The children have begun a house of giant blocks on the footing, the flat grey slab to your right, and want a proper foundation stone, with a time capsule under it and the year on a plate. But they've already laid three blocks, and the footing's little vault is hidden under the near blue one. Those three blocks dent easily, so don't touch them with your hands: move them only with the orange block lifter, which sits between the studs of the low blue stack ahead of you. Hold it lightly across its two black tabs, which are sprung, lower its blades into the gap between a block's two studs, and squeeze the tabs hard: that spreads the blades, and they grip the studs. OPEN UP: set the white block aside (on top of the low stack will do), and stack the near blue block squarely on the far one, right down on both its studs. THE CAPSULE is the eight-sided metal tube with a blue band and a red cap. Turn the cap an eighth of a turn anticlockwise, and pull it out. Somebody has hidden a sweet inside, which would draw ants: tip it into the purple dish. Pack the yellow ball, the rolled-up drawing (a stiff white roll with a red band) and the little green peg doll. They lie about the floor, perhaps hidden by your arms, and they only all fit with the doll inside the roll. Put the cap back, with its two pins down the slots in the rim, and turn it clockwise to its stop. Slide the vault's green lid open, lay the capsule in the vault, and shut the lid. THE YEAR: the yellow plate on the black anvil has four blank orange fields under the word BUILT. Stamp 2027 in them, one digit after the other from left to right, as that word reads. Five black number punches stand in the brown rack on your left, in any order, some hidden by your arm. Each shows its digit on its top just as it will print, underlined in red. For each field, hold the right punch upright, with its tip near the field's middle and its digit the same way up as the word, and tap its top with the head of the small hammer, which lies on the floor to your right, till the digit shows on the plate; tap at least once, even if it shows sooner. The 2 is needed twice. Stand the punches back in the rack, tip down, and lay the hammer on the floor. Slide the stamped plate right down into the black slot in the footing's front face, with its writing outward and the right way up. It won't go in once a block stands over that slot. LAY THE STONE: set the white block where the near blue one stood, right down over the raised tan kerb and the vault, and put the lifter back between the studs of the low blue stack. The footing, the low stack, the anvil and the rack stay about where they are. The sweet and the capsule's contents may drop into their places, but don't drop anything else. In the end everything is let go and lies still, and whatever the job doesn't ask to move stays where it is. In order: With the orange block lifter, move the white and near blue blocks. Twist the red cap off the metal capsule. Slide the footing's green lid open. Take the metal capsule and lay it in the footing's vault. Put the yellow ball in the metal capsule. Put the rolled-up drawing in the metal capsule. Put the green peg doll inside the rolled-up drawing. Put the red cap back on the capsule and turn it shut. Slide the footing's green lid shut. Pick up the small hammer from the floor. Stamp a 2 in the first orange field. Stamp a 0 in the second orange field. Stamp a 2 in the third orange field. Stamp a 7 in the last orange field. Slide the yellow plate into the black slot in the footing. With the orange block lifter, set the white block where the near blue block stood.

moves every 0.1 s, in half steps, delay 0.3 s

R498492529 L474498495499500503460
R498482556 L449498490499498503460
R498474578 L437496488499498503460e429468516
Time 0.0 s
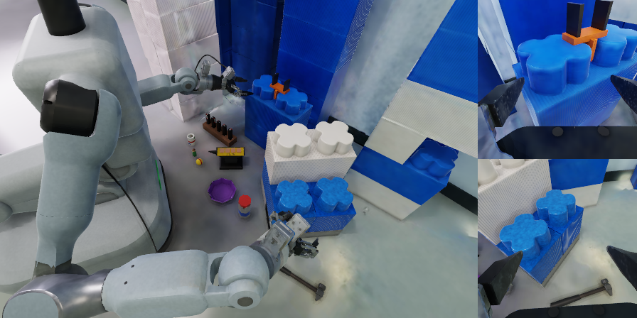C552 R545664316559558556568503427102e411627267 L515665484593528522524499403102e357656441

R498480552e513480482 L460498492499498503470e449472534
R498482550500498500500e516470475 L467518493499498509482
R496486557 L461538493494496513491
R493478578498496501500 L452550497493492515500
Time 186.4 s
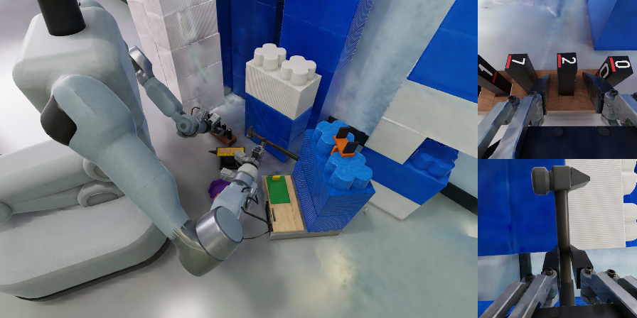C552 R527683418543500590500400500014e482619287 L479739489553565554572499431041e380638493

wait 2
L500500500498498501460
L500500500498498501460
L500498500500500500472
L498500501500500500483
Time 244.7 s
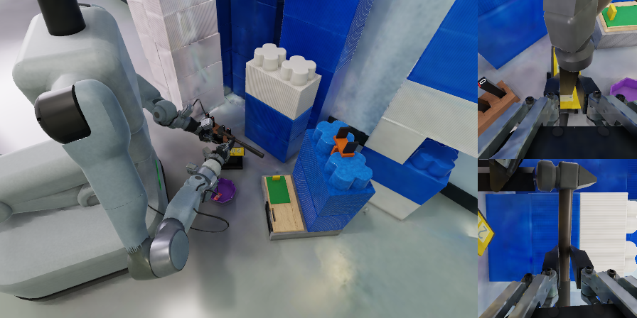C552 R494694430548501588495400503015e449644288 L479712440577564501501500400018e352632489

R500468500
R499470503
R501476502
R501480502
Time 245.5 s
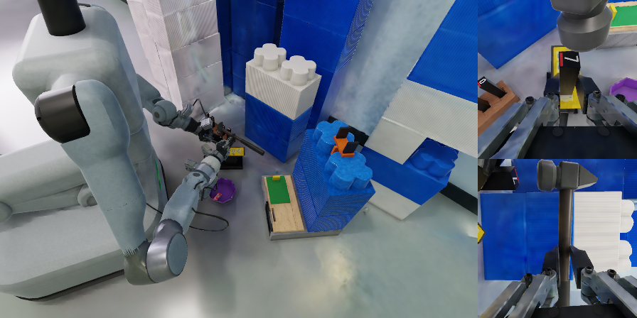C552 R494688430549502587496400504015e449642285 L479712440577564500501499400018e352632489

R498494501
R501498502
R501500502
hold
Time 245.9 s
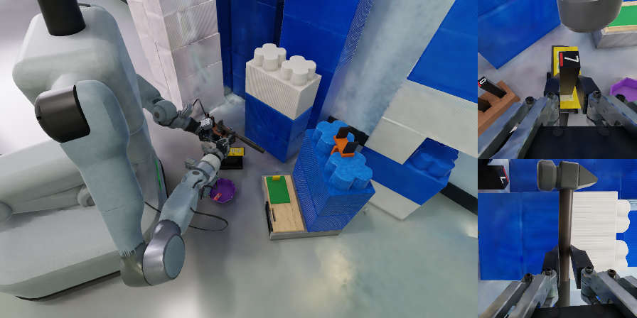C552 R494685430549502587496400504015e448641284 L479712440577564500501499400018e352632489

hold
R523494483499502498490 L500486504
R546490463 L497470508500498500490
R562486450499504496490 L495460510500496500490
R540488470 L497474503
R531492473503506503490 L489482528498486501490
R533494464508508510490 L478484555498474501490
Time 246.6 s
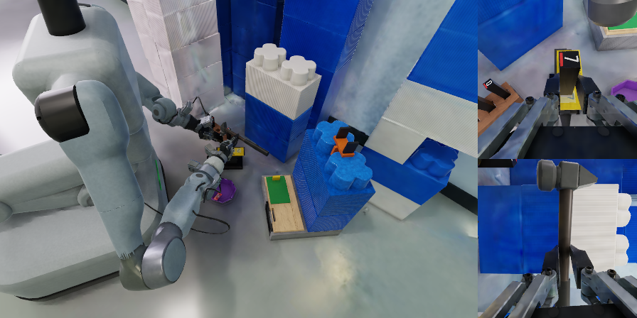C552 R500685425550502587495400505015e449639281 L479709442577564501502500400018e351631490

R531498464507508506490 L481486546500478500490
R523502465510512509490 L479494546500478500490
R518506463515516518490 L475500559498472501490
R513508472509512514490 L481502546498478501490
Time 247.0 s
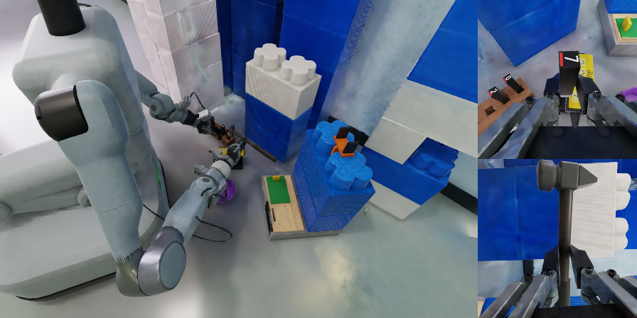C552 R508683418554501584498400502015e449636278 L477705449576564510513500401018e348629490

R512506474511512513490 L483508545500480500490e479506478
R514504469515516518490 L477518558500474500490
R510508475512512515490 L477520552501478502490
R508506476514512514490e470508499 L477526547499478503490
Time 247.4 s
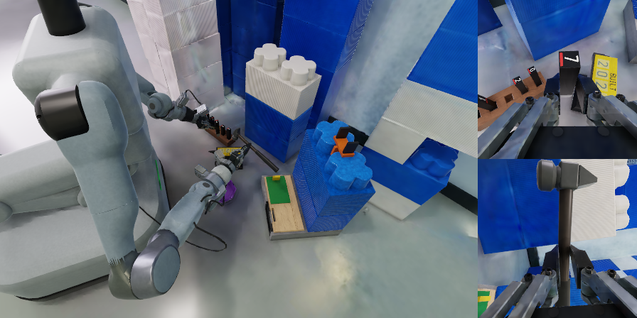C552 R511684412561500579508400494015e445636277 L474704459574564522529499404018e345628488

R514506469517516517490e464510501 L478530555498474501490
R510508470513514517490 L478530549501478502490
R509506473512512515490 L479536546501478502490
R511502472515514516490 L479544551500476500490
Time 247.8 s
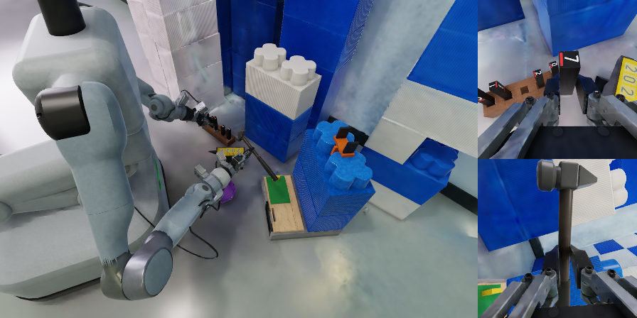C552 R514685406569499572518403482015e441638277 L470708469569564534545499411018e342630484

R510504475514514514490 L478544549501478502490
R508504476514512514490 L480548548501480502490
R511506472515514516490 L483552550498478501490
R510506470512514515490 L480554548499478503490e504526466
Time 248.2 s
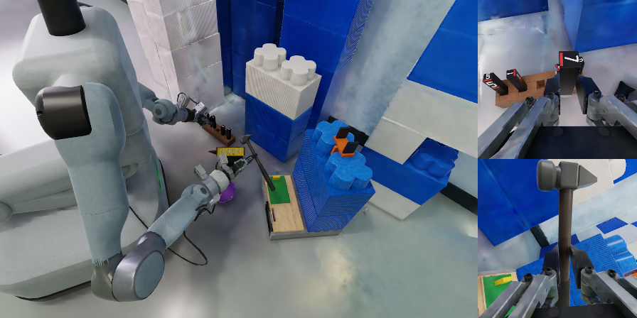C552 R517687400576502565526408471015e436639277 L466715479563564545558499419018e342634479

R513506467515518518490 L501546547501486502490e513526473
R517508459521520522490 L520542546500492500490
R516510458521522522490 L515524533
R517512455519524523490 L502510512
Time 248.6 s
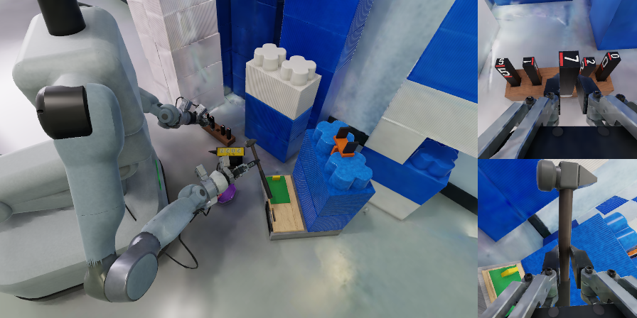C552 R519689393582505556533415459015e431639277 L464725488556564552569499428018e343638474

R517512455519524523490 L497504499
R519512454520524520490
R520512452520524520490e460506509
R518514452519524521490e460506509
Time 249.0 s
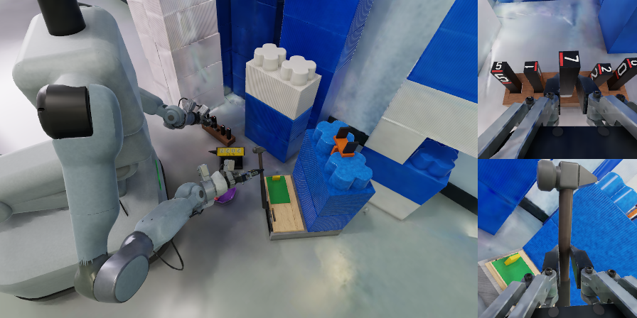C552 R523692384589513543538428442015e426640277 L466729494554564554571499429018e346641472

R519516450519524521490
R520518452519524521490
R522518451517524521490
R522518451517524521490
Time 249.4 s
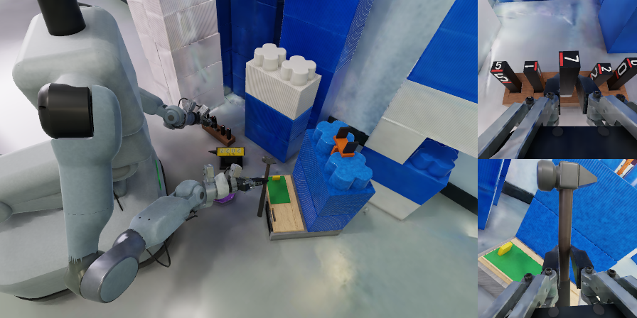C552 R527696374593522529536443426015e419641279 L466729494554564554571499430018e346641472

R522518451518526519490
R522520451516526520490e473514523
R523522448516526520490
R524522446516526520490
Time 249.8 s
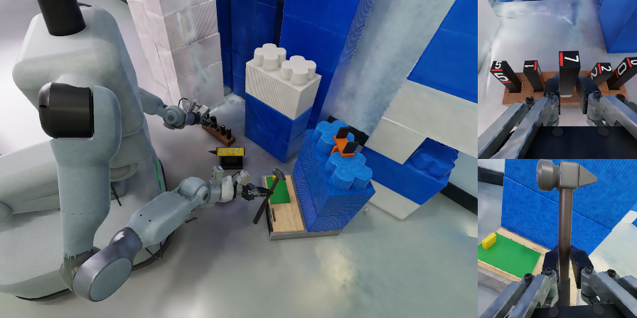C552 R531701363593534515529459414015e415643281 L466729494554564554571499430018e346641472

R524524446516526520490
R525522448516526520490
R529522446517526521490
R530524444515526522490
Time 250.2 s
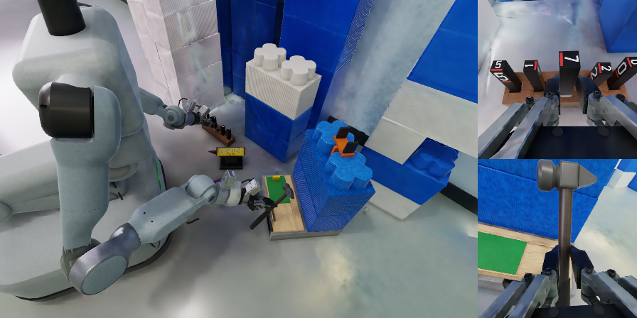C552 R535707352588548502517473405015e411646286 L466729494554564554571499430018e346641472

R531524441514526520490
R530528439514526520490
R530530439513524523490
R530532439513524523490
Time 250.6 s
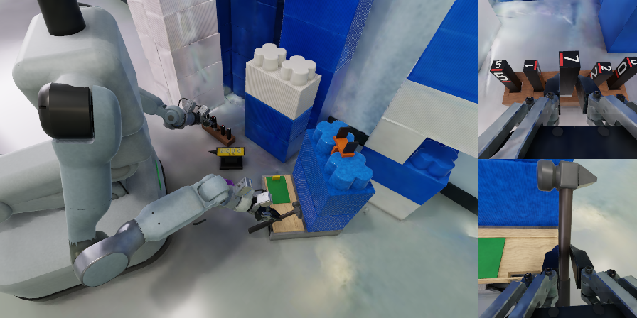C552 R539714341578563493502486401015e411649291 L466729494554564554571499430018e346641472

R524514461509516512490e538500492
R521518460507514512490e545494478
R523532453510516520490
R521522460508514514490
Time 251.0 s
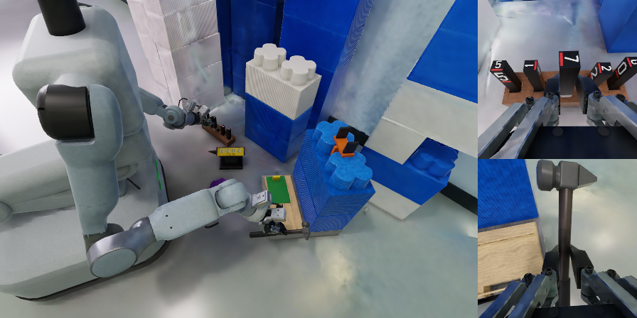C552 R544720330565575487487494401015e416653297 L466729494554564554571499430018e346641472

R524520457507514512490e547492484
R520536456510516522490e562486478
R522526451504512516490
R526526456506512515490
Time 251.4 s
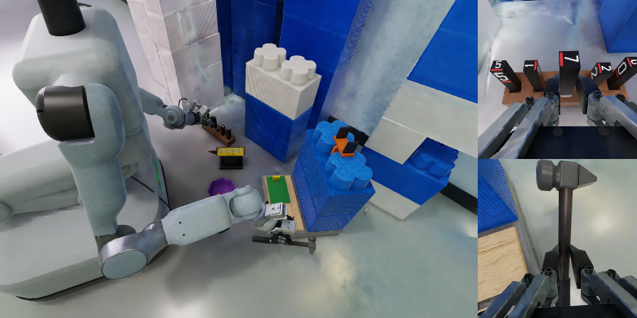C552 R547725322554583486477499403015e424653296 L466729494554564554571499430018e346641472

R520540452510514522490e564484488
R522532451509514518490e566476477
R525530443505512518490
R521540449509514522490
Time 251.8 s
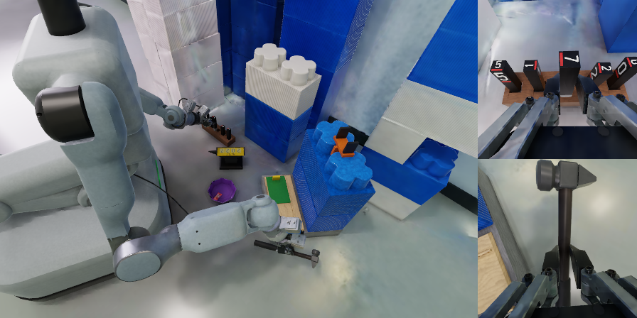C552 R550733314540591487468501405015e434651294 L466729494554564554571499430018e346641472

R521534454507512519490e577460477
R521532449504510516490e577454477
R517540459506510517490
R511532466503508514490
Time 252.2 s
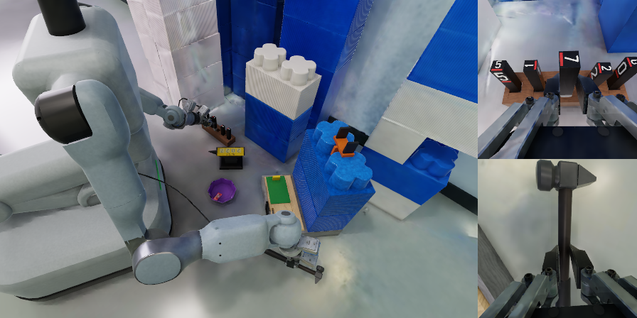C552 R554740305526596490459502409015e448646291 L466729494554564554571499430018e346641472

R508528476500504506490
R505530490
R500532494501502504490e527482498
R501520497e526476490
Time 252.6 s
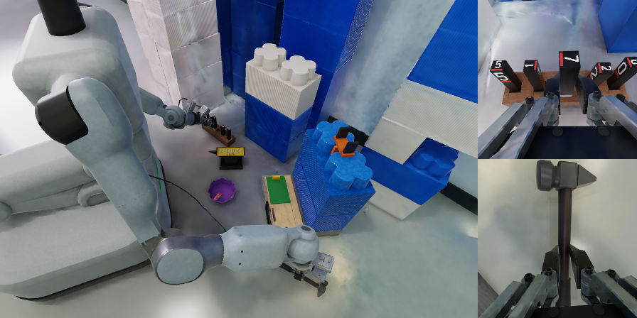C552 R556746298516598492453500411014e461639289 L466729494554564554571499430018e346641472

R504510488
R502512493
R500516500
R503516501e516486496
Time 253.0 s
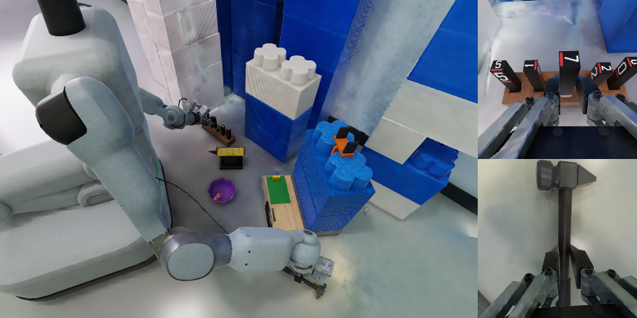C552 R557751297514599493453500412014e465637290 L466729494554564554571499430018e346641472

R502516499e519482493
R503512490
R501508491
R500506494
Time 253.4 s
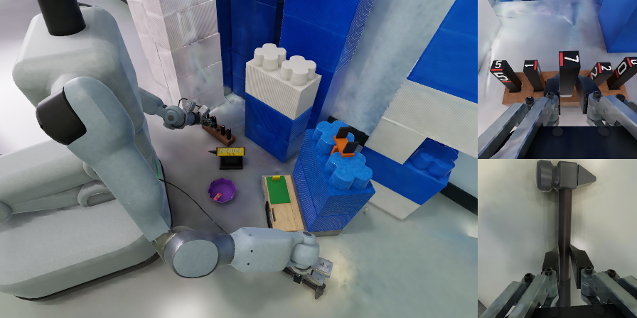C552 R557754298514599493452501412014e467636290 L466729494554564554571499430018e346641472

R500504494
R500504494e504492494
R499504492e504492494
R499504492
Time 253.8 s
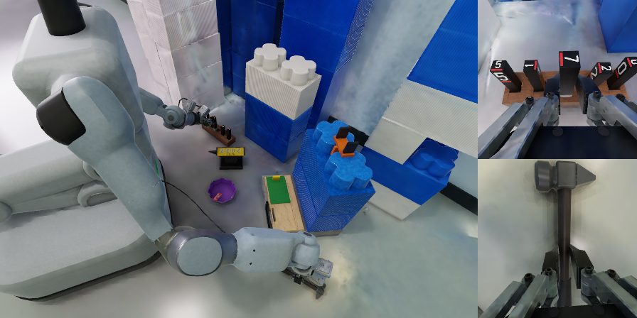C552 R557755298514599493453500412014e469635290 L466729494554564554571499430018e346641472

R500502494
R500502494
R499502492
R499502492
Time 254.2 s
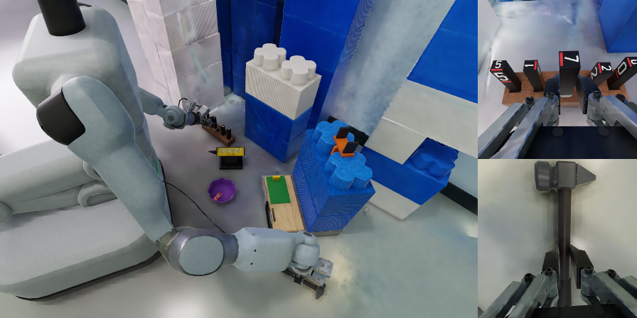C552 R557755298514599493453500412014e470634290 L466729494554564554571499430018e346641472

R500502494
R500502494
R500502494
R499502492
R499502492 L511504513
R500502494 L523506526
R500502494 L520512524
R500502494 L512518515
R499502492 L504526505
R499502492 L503526501
R500502494 L503518501
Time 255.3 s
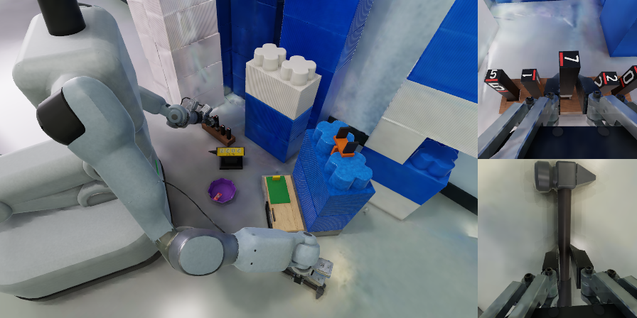C552 R557755298514599493453500412014e470634290 L469731497554564554571499429018e348642473

R500502494 L502514499
R500502494 L503512501
R499502492 L502514499
R499502492 L501514502
